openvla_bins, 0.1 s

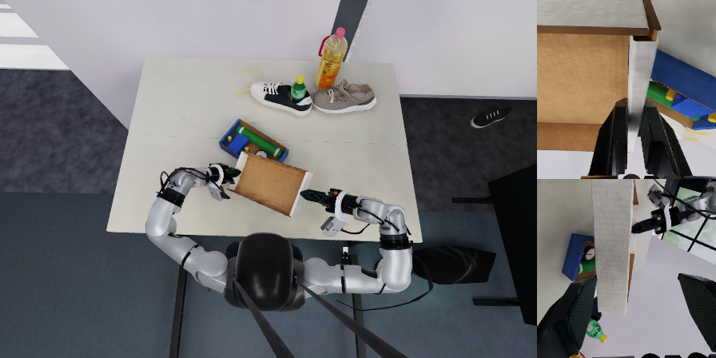R 116 47 743, -75 -14 64, -61 -20 -76, 68. L -107 -25 928, 62 -10 78, -77 -28 57, 9. Camera 1000, 2 -33 -95

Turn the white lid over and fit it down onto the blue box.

128 128 128 128 128 128 212 129 126 128 129 133 129 0
